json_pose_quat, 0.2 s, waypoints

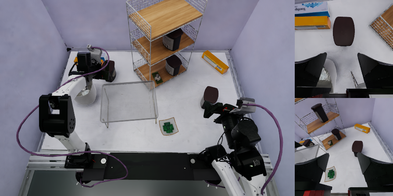R 182 -292 286, 100 2 -9, -1 -96 -27, 91. L 465 271 142, 77 -16 -62, -20 -98 0, 91. Camera -156 -10 940, 49 2 -87, 0 -100 -2
{"right": {"position": [0.182, -0.292, 0.286], "rotation": [0.096, -0.734, 0.093, -0.666], "gripper": 0.091}, "left": {"position": [0.465, 0.271, 0.142], "rotation": [0.044, 0.896, -0.089, 0.433], "gripper": 0.091}}

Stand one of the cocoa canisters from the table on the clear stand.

{"right": {"position": [0.182, -0.293, 0.287], "rotation": [0.096, -0.733, 0.093, -0.667]}, "left": {"position": [0.473, 0.269, 0.138], "rotation": [0.044, 0.895, -0.088, 0.434]}}
